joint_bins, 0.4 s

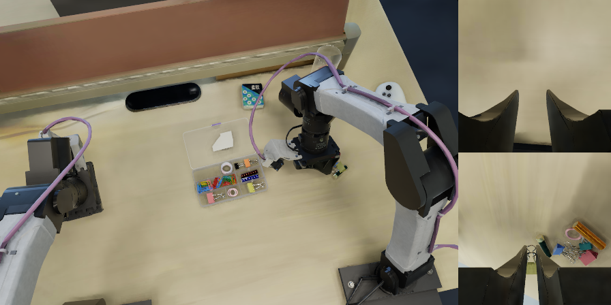R joints 21 116 82 -78 -8 -77, 256 -224 57, -40 -1 -92, 91 11 -40, 10. L joints -3 70 48 -46 -4 -8, 241 303 109, 39 5 -92, 11 -99 0, 30. Camera 3 43 868, 38 -6 -92, -16 -99 0

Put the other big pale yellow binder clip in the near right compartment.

129 128 128 128 128 129 0 128 128 128 128 128 128 88
